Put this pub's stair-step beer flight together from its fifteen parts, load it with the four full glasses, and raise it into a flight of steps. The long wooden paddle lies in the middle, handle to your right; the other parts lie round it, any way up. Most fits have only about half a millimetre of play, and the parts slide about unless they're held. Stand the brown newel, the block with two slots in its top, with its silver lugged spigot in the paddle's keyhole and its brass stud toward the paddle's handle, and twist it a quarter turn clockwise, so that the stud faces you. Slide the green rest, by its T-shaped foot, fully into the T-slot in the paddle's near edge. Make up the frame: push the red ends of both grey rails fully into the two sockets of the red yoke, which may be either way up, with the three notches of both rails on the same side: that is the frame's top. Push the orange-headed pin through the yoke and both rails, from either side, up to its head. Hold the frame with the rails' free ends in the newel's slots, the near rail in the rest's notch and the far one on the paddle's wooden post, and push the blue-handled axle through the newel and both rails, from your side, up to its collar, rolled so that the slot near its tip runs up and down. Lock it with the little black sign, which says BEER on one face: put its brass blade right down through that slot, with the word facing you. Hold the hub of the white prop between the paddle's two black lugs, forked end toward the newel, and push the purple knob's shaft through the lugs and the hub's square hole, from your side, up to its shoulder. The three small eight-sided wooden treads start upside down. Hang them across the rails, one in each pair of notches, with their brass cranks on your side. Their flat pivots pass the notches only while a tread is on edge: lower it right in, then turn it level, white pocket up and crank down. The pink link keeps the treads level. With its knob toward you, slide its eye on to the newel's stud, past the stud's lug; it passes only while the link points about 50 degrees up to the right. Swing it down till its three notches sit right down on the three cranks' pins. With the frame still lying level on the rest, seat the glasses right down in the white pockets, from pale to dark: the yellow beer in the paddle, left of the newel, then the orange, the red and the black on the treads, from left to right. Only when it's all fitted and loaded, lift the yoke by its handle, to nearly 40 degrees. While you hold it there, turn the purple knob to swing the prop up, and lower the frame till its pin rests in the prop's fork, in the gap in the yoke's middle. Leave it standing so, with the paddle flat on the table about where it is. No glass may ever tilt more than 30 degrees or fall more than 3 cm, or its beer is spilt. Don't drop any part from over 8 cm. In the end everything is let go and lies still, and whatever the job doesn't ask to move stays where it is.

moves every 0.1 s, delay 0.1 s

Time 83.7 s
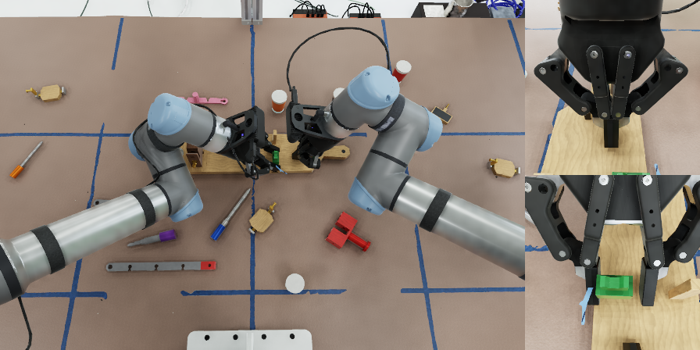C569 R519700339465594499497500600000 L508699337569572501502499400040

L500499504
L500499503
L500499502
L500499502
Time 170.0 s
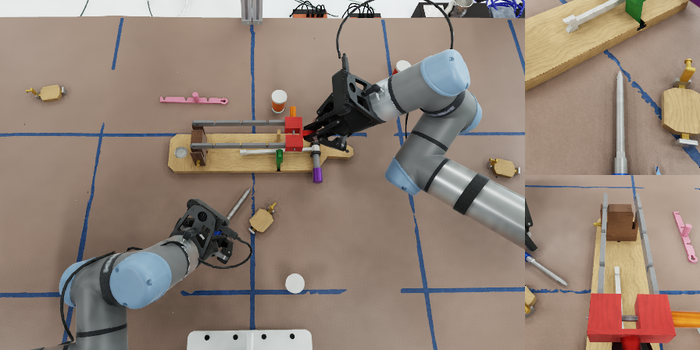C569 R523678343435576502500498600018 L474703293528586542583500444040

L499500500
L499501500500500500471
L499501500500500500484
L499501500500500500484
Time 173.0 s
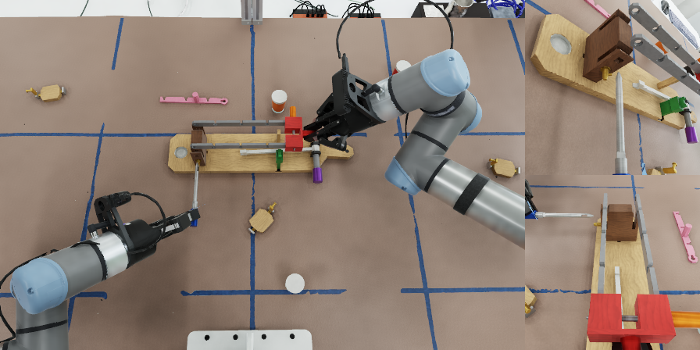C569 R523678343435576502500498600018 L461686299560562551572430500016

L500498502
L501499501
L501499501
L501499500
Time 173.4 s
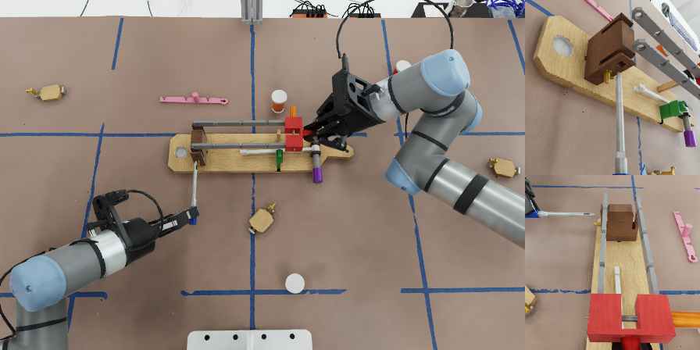C569 R523678343435576502500498600018 L461686300560561551571429501016

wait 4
R500502500
R500504500
R500505500501500501490
R500505500
R499505499
R499506499
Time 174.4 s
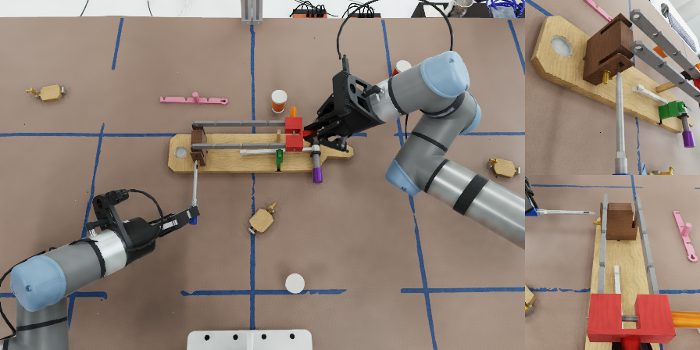C569 R524679343435576502500497600018 L461685300560561551570429502016

R499506499
R499506499
R499506499
R499506499
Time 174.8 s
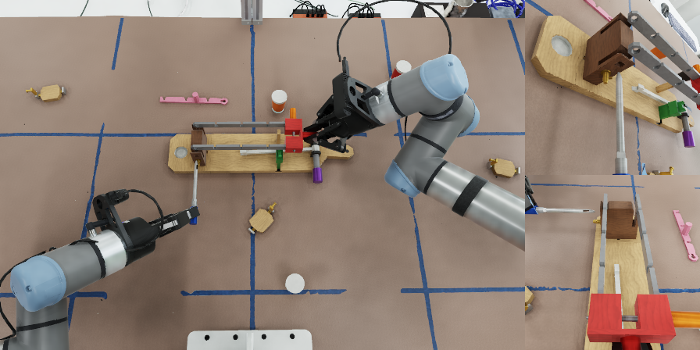C569 R524680343434575503500497600018 L461686300560561551570429502016

R499506500
R499506500
R499508500
R499509499
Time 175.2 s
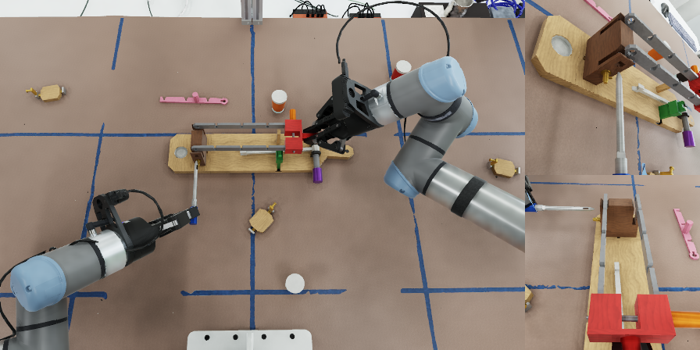C569 R524681343434575503500497600018 L461686300560561551570429502016

R499511499
R500512499
R500511499
R500509499
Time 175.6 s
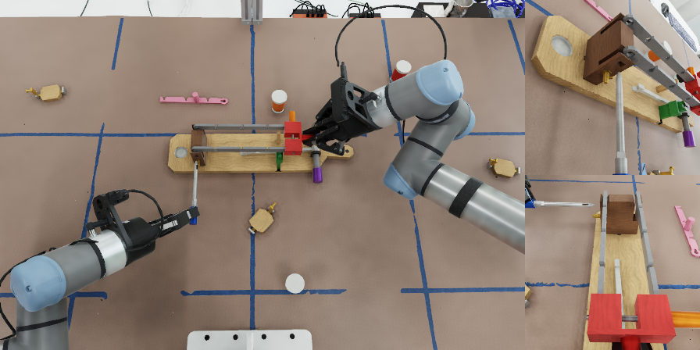C569 R524684343434575503500497600018 L461686300560561551570429502016

R499507500
R499505500
R499504500
R499503499
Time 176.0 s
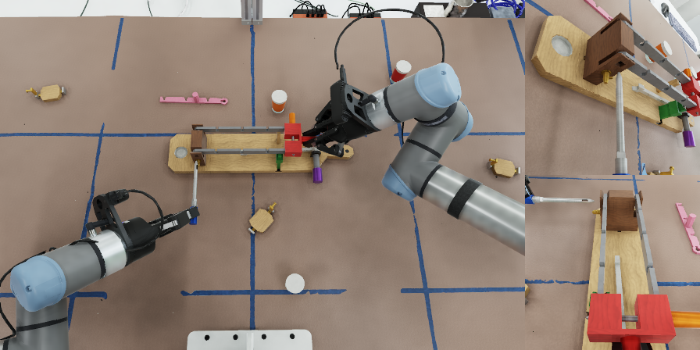C569 R524685343434575503500497600018 L461686300560561551570429502016

R499502499
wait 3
L500499502
R499500500 L500499504
L500499505501500500490
L500498507
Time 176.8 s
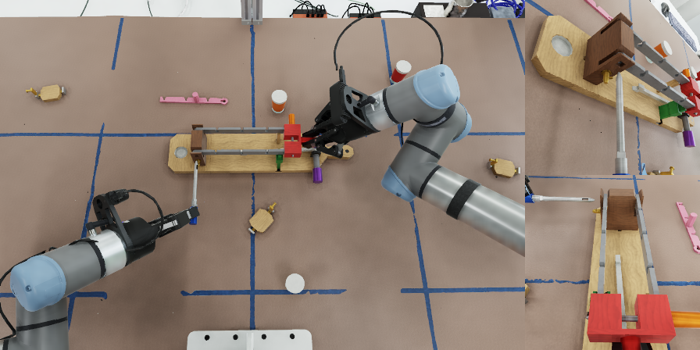C569 R523686343434575503500497600018 L461686300560561551570429502016

L501498507
L501498507
L501499506
L501499506
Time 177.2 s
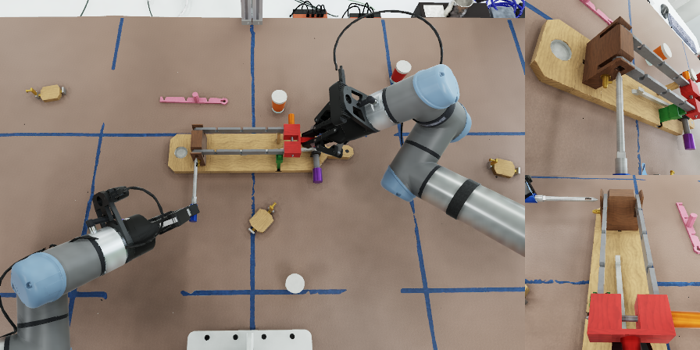C569 R523686343434575503500497600018 L461685301560561552571429501016

L501499506
L501499506
L501499507
L501499508
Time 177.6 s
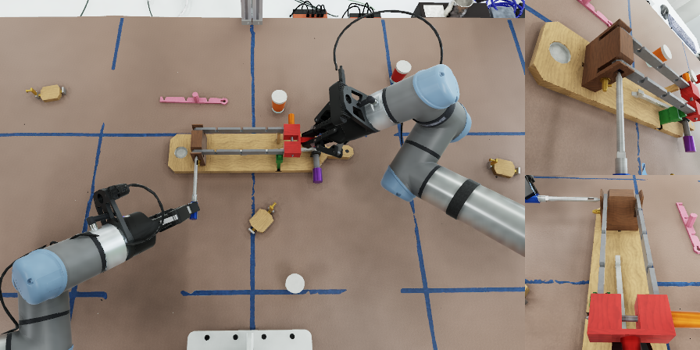C569 R523686343434575503500497600018 L461685303560561552571429501016

L500499508
L500499509
L500499509
L501499509
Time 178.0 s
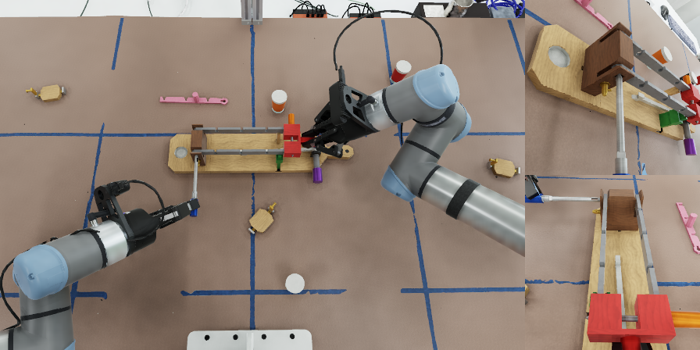C569 R523686343434575503500497600018 L461685304560561552571429501016

L501499509
L501500509
L501500510
L500499511
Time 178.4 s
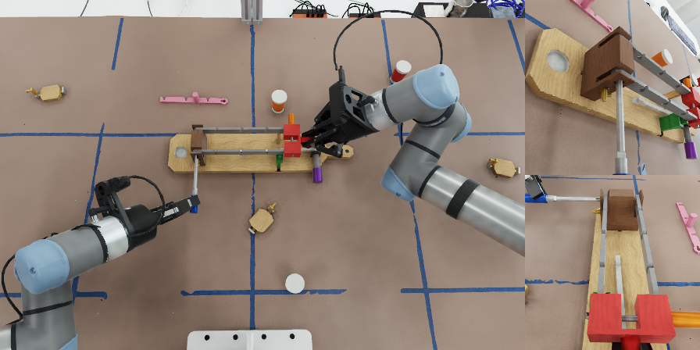C569 R523686343434575503500497600018 L461685306560561552571429501016

L501499512
L500499512
L501499510
L501499507
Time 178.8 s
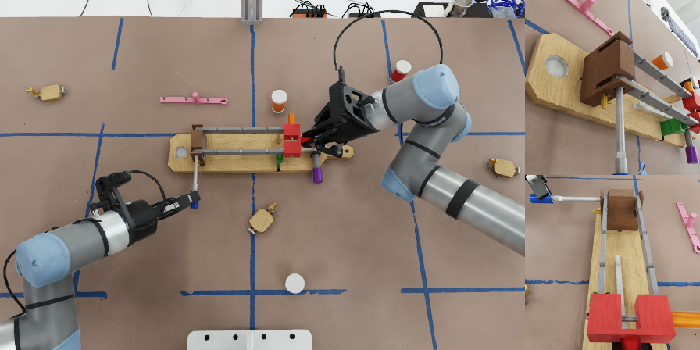C569 R523686343434575502500497600018 L461685309560561552571429501016

L501499504
L501499503
hold
hold
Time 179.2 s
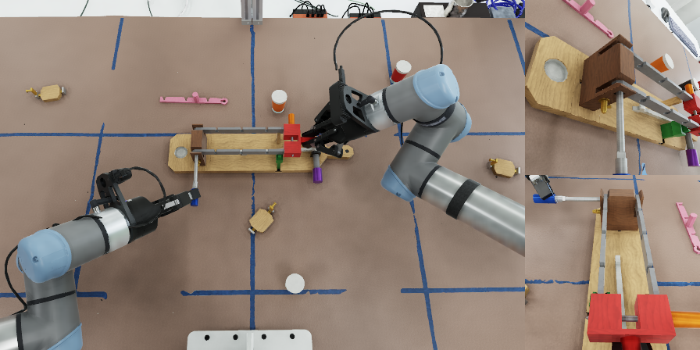C569 R523686343434575503500497600018 L461685310560561552571429501016

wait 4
L500500499500501500490
L499500500
L499500503
L499500505
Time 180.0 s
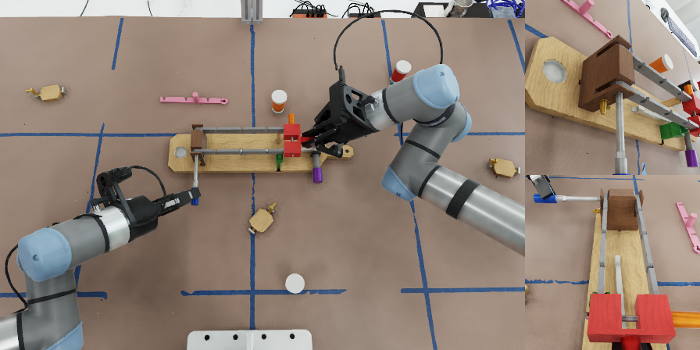C569 R523686343434575503500497600018 L461685311561561552570429501016

L499501508
L499501510
L500501511
L500501512
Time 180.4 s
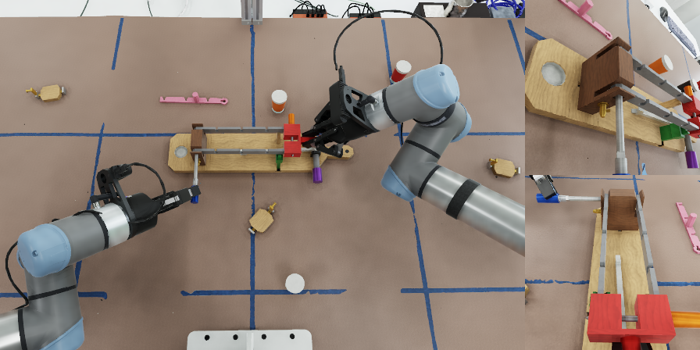C569 R523686343434575503500497600018 L461685312561561551570429500016

L500501512
L500501512
L500500511
L500500511
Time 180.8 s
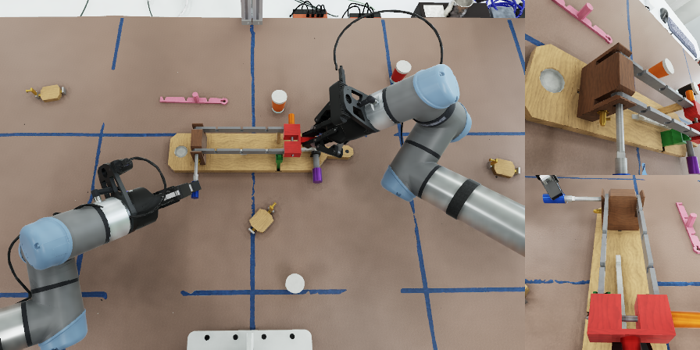C569 R523686343434575503500497600018 L461685315561561551570429500016

L500500510
L500500510
L500500509
L500500509
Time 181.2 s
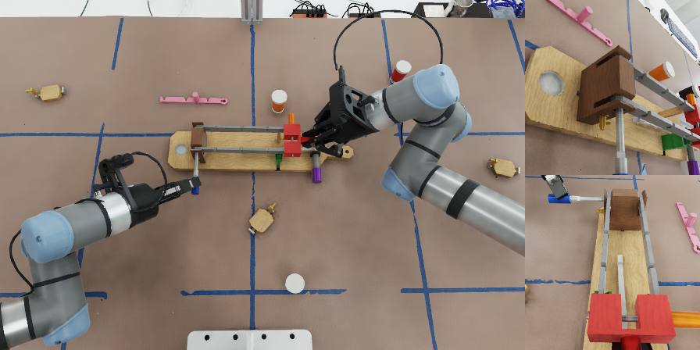C569 R523686343434575503500497600018 L461685317561561551571429500016

L500500509
L500500509
L500500509
L500500508
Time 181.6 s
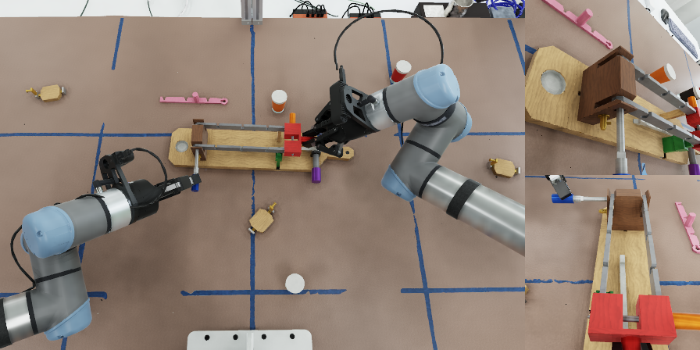C569 R524686343434575503501497600018 L461685319561561551571429500016

R498500499 L500500500
R498500498 L500500500
R498500498
R498500498
R498500498 L500500497
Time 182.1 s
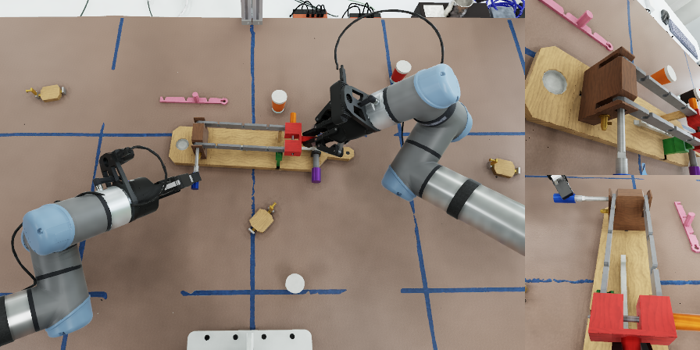C569 R524686344434575503501497600018 L461686320561561551571429500016

R498500498 L500500494
R498500498 L500500492
R498499498 L500500491
R498499499 L501500490
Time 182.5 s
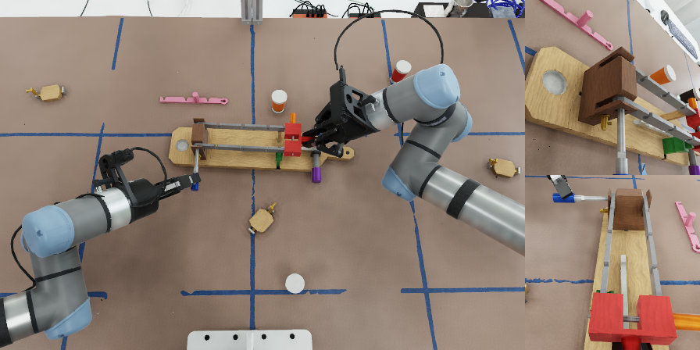C569 R524686343434575503501497600018 L461685319561561551570429500016

R498499499 L501500489
L501500489
L501500489
L500501491
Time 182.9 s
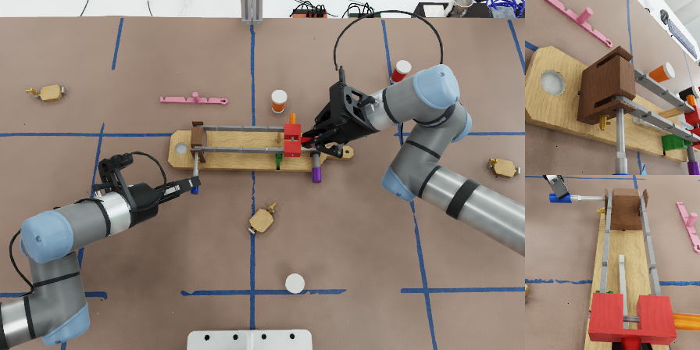C569 R523686343434575502500497600018 L461685317561560551570429500016

L500501493
L501501495
L501500497
L501500498
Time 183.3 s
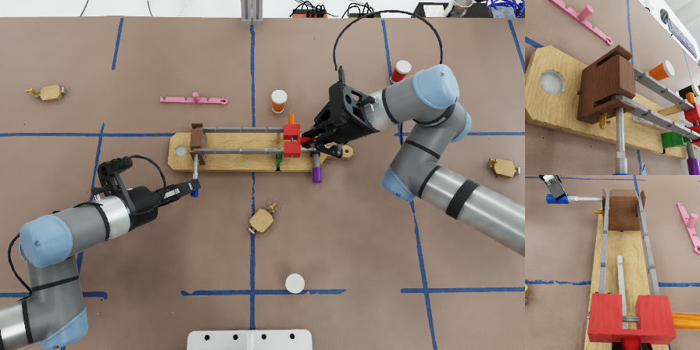C569 R523686343434575502500497600018 L461685315561560551570429500016

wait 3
L500500499
R501501502500499501490 L499500499500501500490
R501501502 L499500500
R501501502 L498500500
R501500502
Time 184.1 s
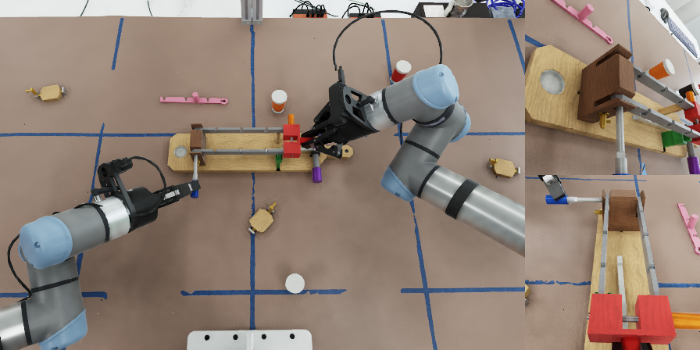C569 R523686343434575502500497600018 L461685315561561551571429500016

R501500503
R501500502
R502500502
R502500502
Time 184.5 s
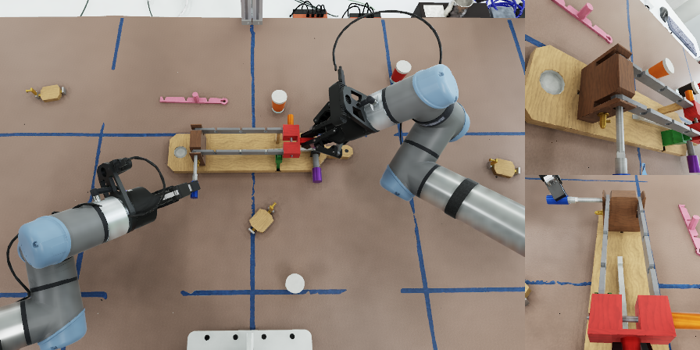C569 R523686343433575502499497600018 L461685315561561551570429500016

R502500502
R502500502
R502500502
R503500502 L500501501
R503500502
R503500502
R503500502
R502500501
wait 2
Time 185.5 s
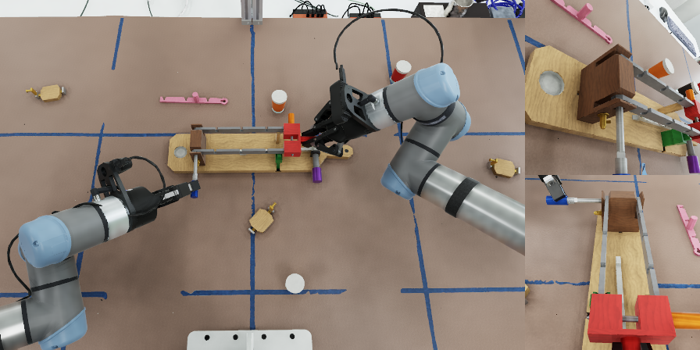C569 R523686343433575502499497600018 L461686315561561551570429500016

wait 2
L499501501
L500501502
L500501503
L500500503
L500500504
L500500503
L500500504
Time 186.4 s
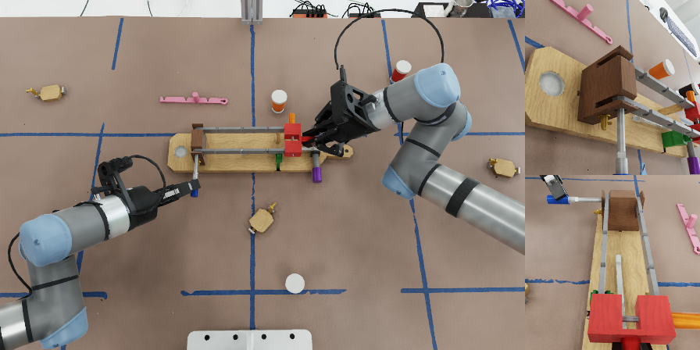C569 R524686343434575502499497600018 L461686316561561551571429500016

L500500504
L500500504
L500500504
L500500504
